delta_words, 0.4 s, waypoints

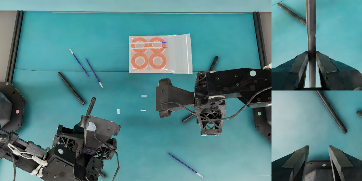R 186 651 151, 18 98 1, 0 -1 100, 26. L -139 682 118, -15 67 73, 90 40 -19, 8. Camera 801, 0 95 30, 100 0 0

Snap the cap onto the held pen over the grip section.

R right 4 down 1 tipaway 0 open 1 L left 32 down 18 near 3 tipnear 12 ccw 30 tipright 18 close 8
